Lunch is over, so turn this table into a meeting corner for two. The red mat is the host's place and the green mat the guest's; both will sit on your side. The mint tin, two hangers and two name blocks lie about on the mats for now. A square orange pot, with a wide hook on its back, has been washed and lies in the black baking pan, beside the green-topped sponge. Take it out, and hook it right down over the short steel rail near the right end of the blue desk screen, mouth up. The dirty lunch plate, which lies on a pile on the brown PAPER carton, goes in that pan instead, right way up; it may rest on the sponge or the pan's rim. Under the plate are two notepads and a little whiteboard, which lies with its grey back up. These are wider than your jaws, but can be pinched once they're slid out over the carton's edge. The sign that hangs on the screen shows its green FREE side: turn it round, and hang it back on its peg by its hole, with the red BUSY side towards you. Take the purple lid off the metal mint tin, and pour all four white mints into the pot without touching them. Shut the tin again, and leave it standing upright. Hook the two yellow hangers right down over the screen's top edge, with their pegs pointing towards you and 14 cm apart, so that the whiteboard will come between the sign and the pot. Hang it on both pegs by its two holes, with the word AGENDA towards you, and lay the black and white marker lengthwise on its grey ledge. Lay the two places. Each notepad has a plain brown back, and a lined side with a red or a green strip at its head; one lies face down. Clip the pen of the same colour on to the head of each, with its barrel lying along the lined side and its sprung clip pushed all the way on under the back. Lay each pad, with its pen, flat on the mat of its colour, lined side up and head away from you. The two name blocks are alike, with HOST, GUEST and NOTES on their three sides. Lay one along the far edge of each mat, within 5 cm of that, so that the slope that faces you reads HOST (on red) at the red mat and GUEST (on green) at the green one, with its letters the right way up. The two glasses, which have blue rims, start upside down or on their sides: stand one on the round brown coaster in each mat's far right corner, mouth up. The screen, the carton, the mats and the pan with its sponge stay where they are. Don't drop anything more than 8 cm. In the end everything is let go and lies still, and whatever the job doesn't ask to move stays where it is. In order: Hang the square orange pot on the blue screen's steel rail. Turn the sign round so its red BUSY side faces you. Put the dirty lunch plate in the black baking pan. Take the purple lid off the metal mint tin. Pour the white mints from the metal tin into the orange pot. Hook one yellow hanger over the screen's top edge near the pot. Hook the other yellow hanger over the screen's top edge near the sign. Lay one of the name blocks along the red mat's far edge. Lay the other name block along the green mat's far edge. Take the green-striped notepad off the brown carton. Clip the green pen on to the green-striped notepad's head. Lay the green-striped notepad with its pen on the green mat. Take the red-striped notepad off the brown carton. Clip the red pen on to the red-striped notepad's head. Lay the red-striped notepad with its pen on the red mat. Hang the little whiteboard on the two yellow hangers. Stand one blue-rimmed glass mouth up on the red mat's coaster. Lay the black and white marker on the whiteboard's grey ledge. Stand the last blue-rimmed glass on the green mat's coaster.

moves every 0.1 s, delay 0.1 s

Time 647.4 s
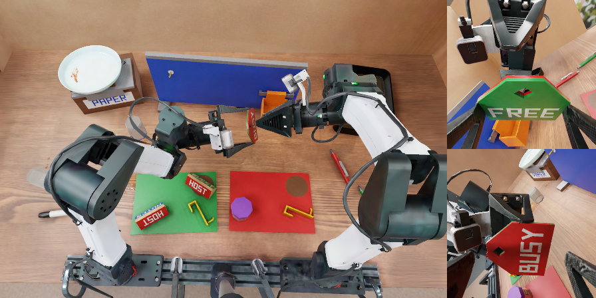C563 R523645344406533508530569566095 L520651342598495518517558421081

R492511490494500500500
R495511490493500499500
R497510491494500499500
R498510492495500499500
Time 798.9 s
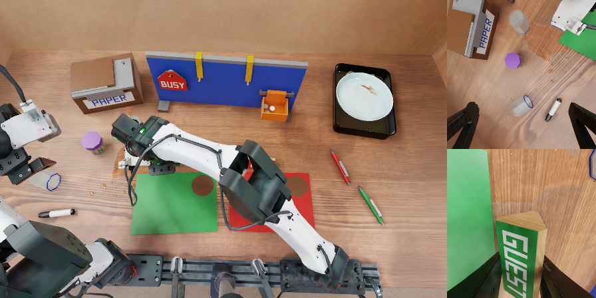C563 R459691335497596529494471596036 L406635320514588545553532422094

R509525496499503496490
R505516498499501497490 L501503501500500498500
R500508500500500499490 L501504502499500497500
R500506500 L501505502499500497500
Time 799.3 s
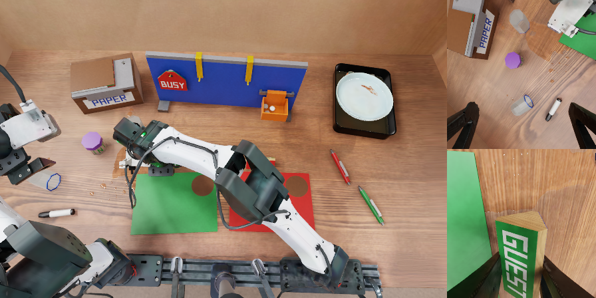C563 R459693336497596529497471596036 L406635320513588545553532422094

R501506500 L501504502499500497500
R501506499 L501504502499500497500
R501506499 L501504502499500497500
R502506499 L501504502499500497500
R501506499 L501503502
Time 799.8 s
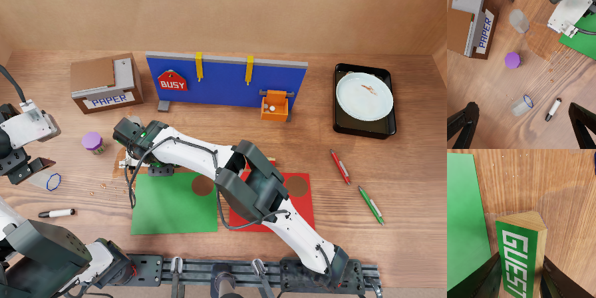C563 R458693336497596529497471596036 L406636320514589544554531421094

R501506499 L502502501
R502505499 L502501501
R501503499 L502500501
L502500501
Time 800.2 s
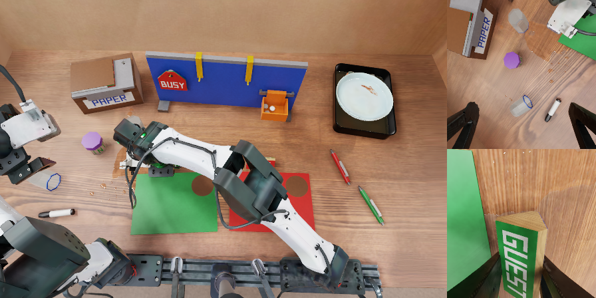C563 R459695336497596529497471596036 L406636320515589544554530421094

L502500501
hold
R501501499500499499520 L507513514496496497481
R501501499500499499520 L513526527492491496481
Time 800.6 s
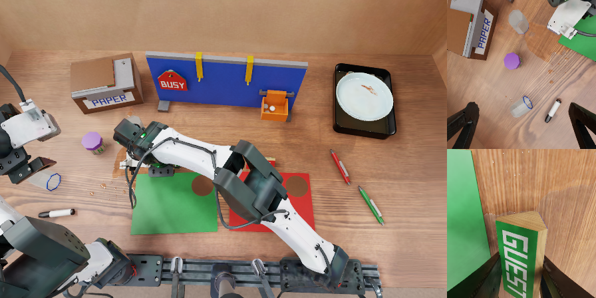C563 R459695336498596529497471596037 L406636321515588545554530421085

R501501499500499499517 L514533545490480497491
L511536551488469499500
R493484494501498502500 L507533556492460501500
R486468490502497505500 L503533556495454502500
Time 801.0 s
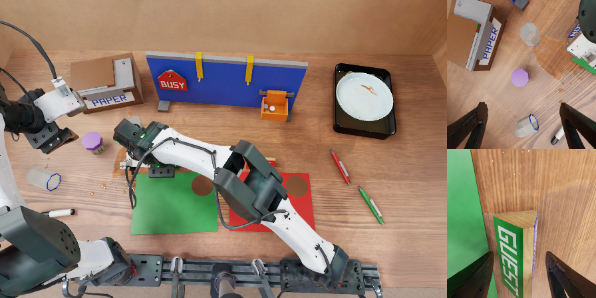C563 R459695335498596529496471595055 L414644342509589545565529429076

R487461489502497505500 L500533556500451500500
R488454493503499506500 L499533556504450500500
R494442493503500506500 L498532556509450497500
R496429492503501507500 L498531556513450495500
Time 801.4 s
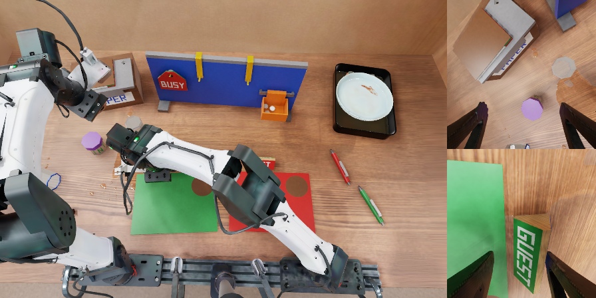C563 R458691331500596528492473596055 L418651367492585552587532463076

R502433507505491515500 L496522560520452491500
R507443522507482522500 L496513564525455489500
R523455524511472520500 L491515549519464491500
R536468523514466516500 L486518535512473494500
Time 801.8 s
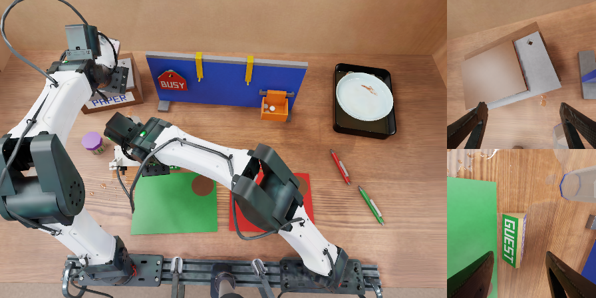C563 R458676335478590537486460590055 L422658389479573565597523505076

R541475512520463512500 L484515524508482498500
R542475502525461511500 L486511521506488501500
R544474494529463508500 L490504513503492502500
R546475490532465506500 L491498508502494503500
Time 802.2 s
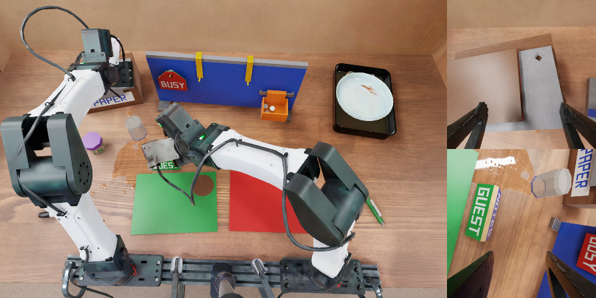C563 R471671341452573549468434568055 L419665396475572565597518518076

R540486488527473502500 L488488503504494504500
R534496488521480499500 L484483501504494504500
R520499491511487498500 L485485500504494504500
R511497494505492499500 L488485501504495504500
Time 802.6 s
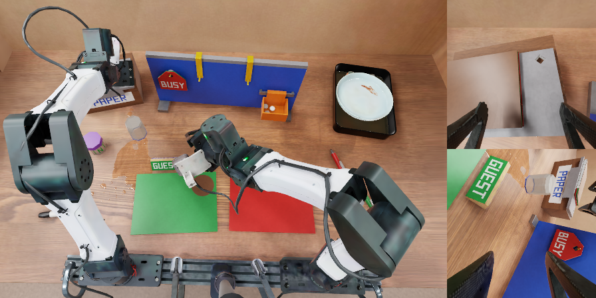C563 R482670338441561553455421542055 L419665396475571565597517519076

R503489497503495502500 L488485501504495504500
R503488497502497503500 L488486501504495504500
R503489497501498504500 L489486501504495504500
R503489498501498504500 L489486501503495504500
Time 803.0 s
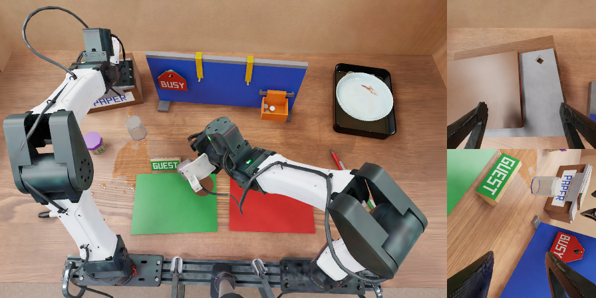C563 R483670337440561553453421539055 L419664397474571566596518519076

R502490499500499504500 L490487499503496503500
R501495499 L492488500503497503500
R501499499 L496491500
L499493499
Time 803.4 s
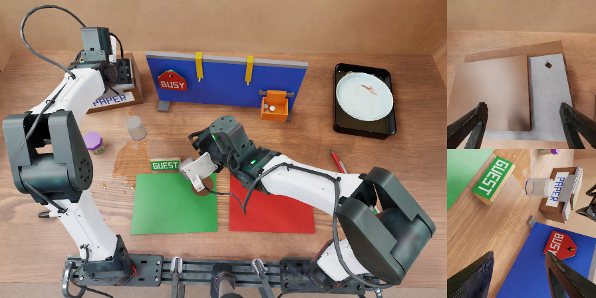C563 R483668337438558552455419537055 L416663397469569566595520523076

L501494500
L501496500
hold
hold
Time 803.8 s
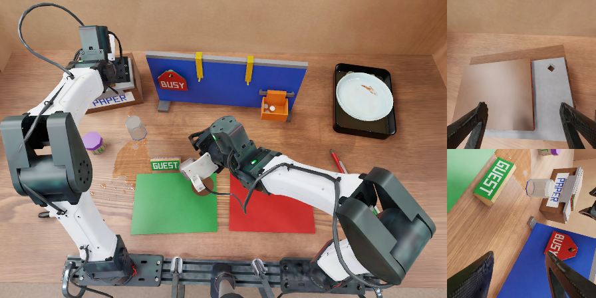C563 R483668337438559552455419538055 L416661397469568567595520524076

L502502500
L502502500
L501502500
L502502500
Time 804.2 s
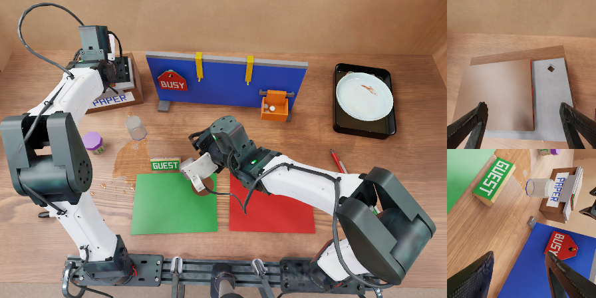C563 R483668337438558552456419538055 L416661397469568567595520524076

L502502499
L501502499
L501502499
L501502499
L501502499
L501502499
L501502499
L493504500499499499500
L485507500499497499500
L484509501499497499500
L486511504
L491514506
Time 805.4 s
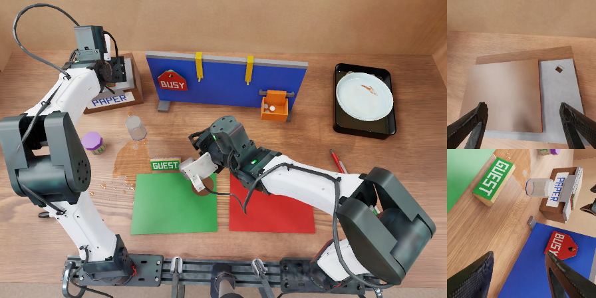C563 R483668337438558552456419538055 L412661397467567566594520527076

L493517508
L492521509498499499500
L492523509497499499500
L492523509497499499500
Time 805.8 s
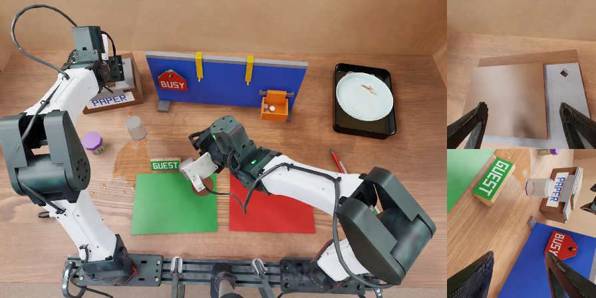C563 R483668337438558552456419538055 L411662398466567567594520528076

L492520510
L493516510
L497515510
L500515510
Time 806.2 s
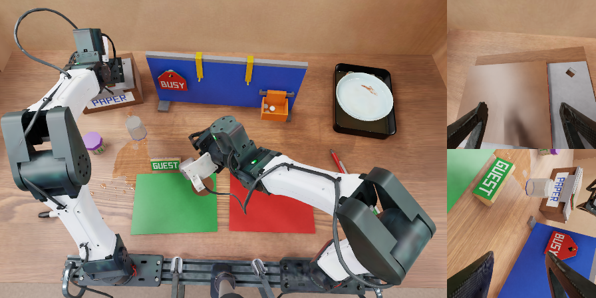C563 R483668337438558552456419538055 L410664399466567566594520528076

L503515511
L504516511498501499500
L502514509
L502513508
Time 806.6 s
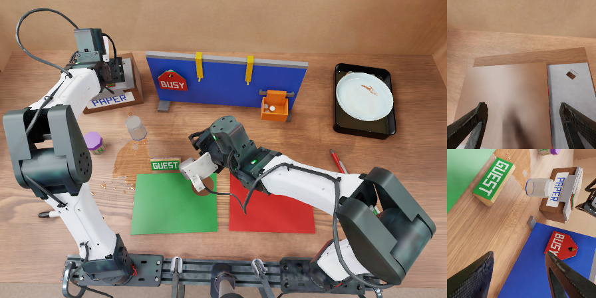C563 R483668337438558552456419538055 L410666400466567566594520528076

L502512507
L501512507
L502512507
L502511505
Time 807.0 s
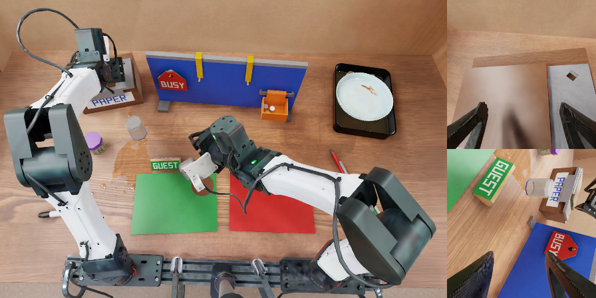C563 R483668337438558552456419538055 L409667401466568565594520528076

L502507503
L502502503
L502499502
hold
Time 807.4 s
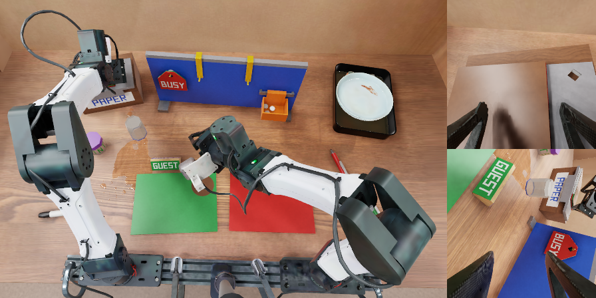C563 R483668337438558552456419538055 L410668402466568565594520528076

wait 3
L497501499
L494501498500499500500
L492501497
L490501497500498501500
L489501496
L488502495499497500500
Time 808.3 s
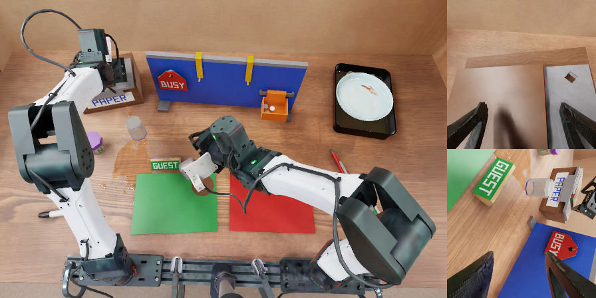C563 R483668337438558552456419538055 L410668402467568566594520528076

L485502494499497500500
L484502494499497500500
L485503494499497500500
L485503494499497501500
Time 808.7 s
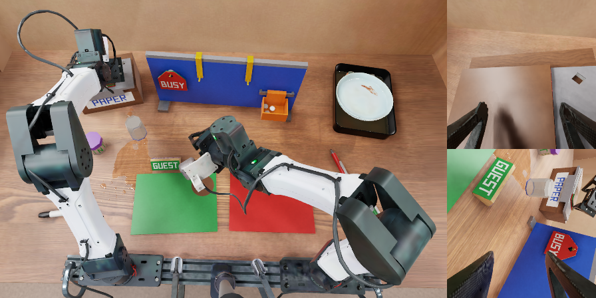C563 R483668337438558552456419538055 L407668401465568565594519530076

L485503494498497501500
L485503494498497500500
L484503494499497500500
L484503493499497500500
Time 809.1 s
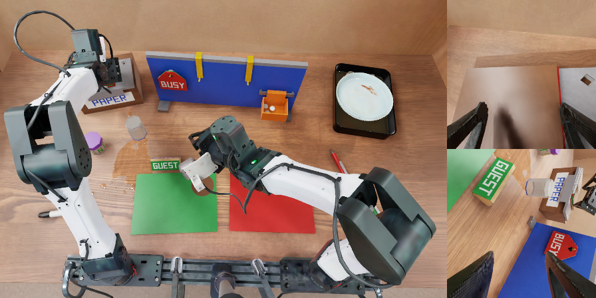C563 R483668337438558552456419538055 L405668401465568565593519531076

L484503492498496501500
L484504492498496501500
L484503492498496501500
L483503492498496501500
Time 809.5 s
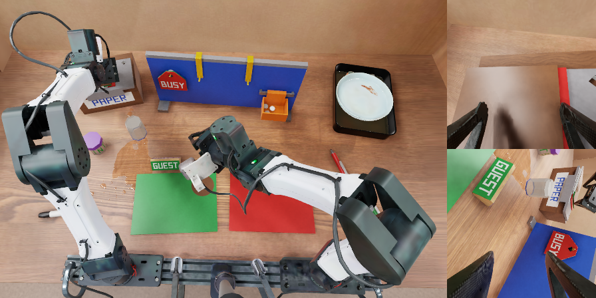C563 R483668337438558552456419538055 L403668401464568564593519532076

L482504491498496501500
L482504491498496501500
L483504491498496501500
L483504491498496501500
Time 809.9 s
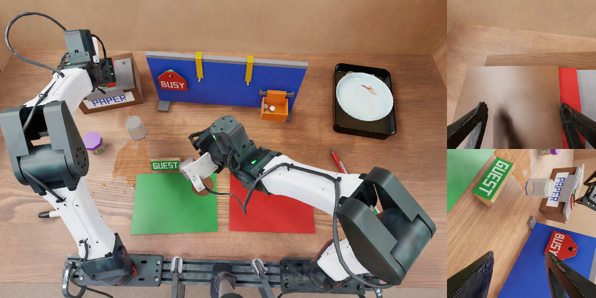C563 R483668337438558552456419538055 L401668400463568564592519534076

L483504491498496501500
L483504491498496501500
L485504492498497501500
L488504493498497501500
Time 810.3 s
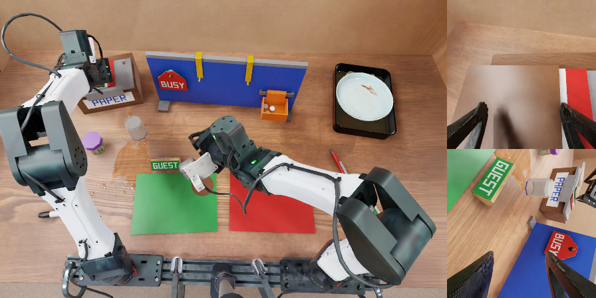C563 R483668337438558552456419538055 L398668400462568563592519535076

L490504493498498501500
L490504494498498501500
L491504494498498501500
L490504494498498501500
L492504494
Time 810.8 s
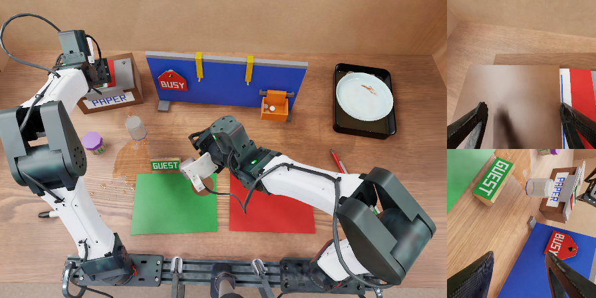C563 R483668337438558552456419538055 L397668399461568563591519536076

L494504495
L497504496
L499503497
L500503497
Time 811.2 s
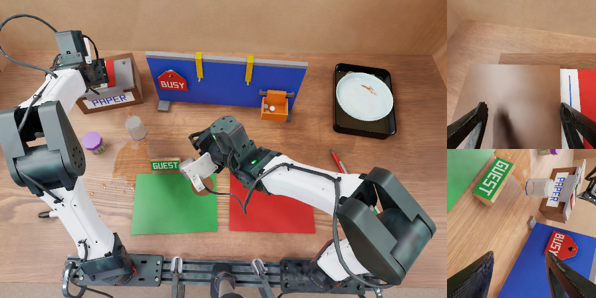C563 R483668337438558552456419538055 L396668399460567562591519537076

L499503497
L500503497
L500503497
L500503497
L500503498
L500503498
L500503498
L500503498
L500503498
L501503498
L500503498
L500503498
L501503498
L501503498
L500500500
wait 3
L508486501502501501500
L517474500503503501500
L520467496503503501500
L521460495504503500500
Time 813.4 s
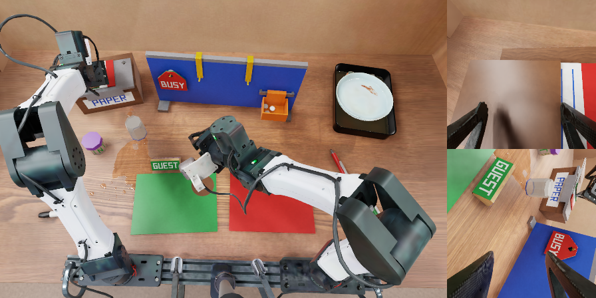C563 R483668337438558552456419538055 L397669396459570558591522536076

L514462487508499491500
L505467479512494483500
L498467479520489473500
L491465483527484464500
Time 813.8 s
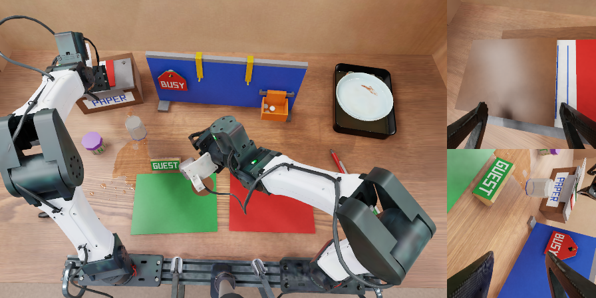C563 R483668337438558552456419538055 L397667387464575555590514540076

L491464486531482459500
L495463488533483456500
L498465490533483455500
L499467491533484455500
